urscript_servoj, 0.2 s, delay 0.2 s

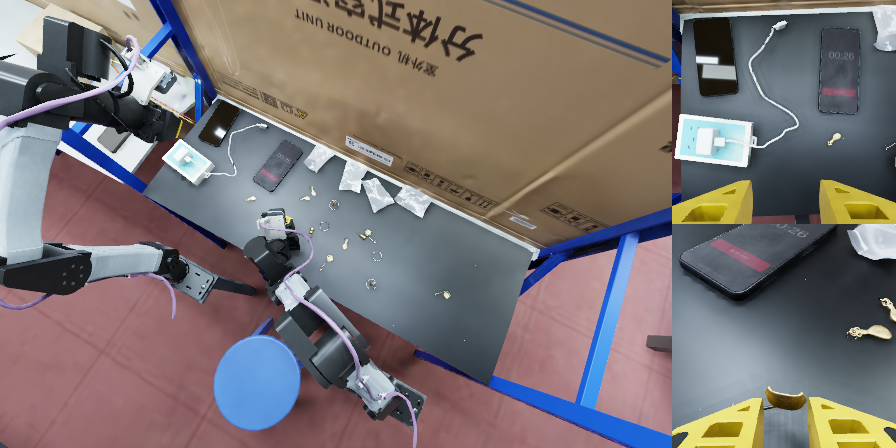R joints 71 126 60 34 36 15, 259 132 29, 78 45 -43, 53 -85 8, 15. L joints 12 77 99 -83 7 12, 275 350 322, 49 -2 -87, -3 -100 0, 26. Camera 108 -114 847, 25 12 -96, 47 -88 1
servoj([1.2334, 2.1960, 1.0395, 0.5931, 0.6332, 0.2665]) # right
rq_move(213) # right
servoj([0.2082, 1.3362, 1.7216, -1.4543, 0.1163, 0.2138]) # left
rq_move(185) # left

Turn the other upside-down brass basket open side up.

servoj([1.2631, 2.3839, 1.2160, 0.8863, 1.0008, 0.2483]) # right
rq_move(221) # right
rq_move(184) # left
